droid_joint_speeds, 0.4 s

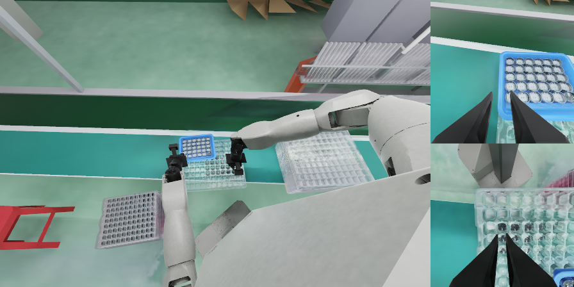R joints -32 -57 81 97 26 15 59, 322 -233 63, -28 19 -94, 57 82 0, 14. L joints 2 4 -25 -80 1 30 7, 575 -28 90, 65 -39 -65, -51 -86 1, 32. Torso joints -158. Base. Head -38 63. Camera 185 10 900, 35 -27 -90, -62 -78 -1

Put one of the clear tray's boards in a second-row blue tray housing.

[0.02, 0.02, 0.00, -0.03, 0.02, 0.00, -0.02, 0.84, 0.00, 0.00, 0.00, 0.00, -0.01, 0.00, 0.00, 0.65, 0.000, 0.000, 0.000, 0.000, 0.00, 0.00]
